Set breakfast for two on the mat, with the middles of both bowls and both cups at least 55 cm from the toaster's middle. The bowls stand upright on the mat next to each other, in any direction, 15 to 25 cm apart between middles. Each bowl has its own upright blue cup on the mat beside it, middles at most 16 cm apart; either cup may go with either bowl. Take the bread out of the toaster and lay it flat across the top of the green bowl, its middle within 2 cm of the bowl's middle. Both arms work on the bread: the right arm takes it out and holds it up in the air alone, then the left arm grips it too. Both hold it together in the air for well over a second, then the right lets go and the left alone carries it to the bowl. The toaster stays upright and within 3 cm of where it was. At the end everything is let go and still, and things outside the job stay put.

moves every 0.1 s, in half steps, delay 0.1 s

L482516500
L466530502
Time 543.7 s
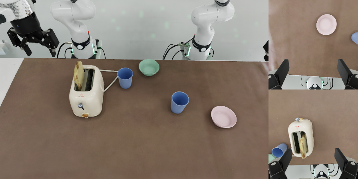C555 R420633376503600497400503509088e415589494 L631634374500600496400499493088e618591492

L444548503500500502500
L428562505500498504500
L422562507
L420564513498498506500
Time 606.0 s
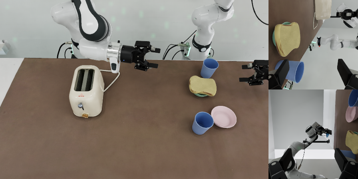C555 R532654396598500481500600500087e422589497 L625681400406528520473404505087e635601470

hold
hold
hold
hold
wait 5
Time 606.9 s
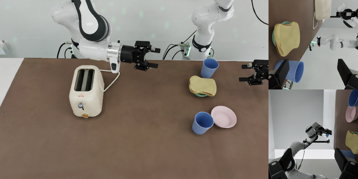C555 R532654396598500481500600500087e422589497 L625681400406527520473404505087e635601470

hold
hold
hold
hold
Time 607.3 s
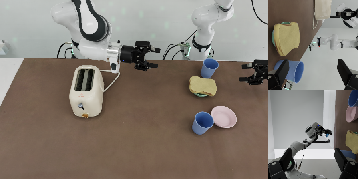C555 R532654396598500481500600500087e422589497 L624681400406527520473404505087e635601470

done
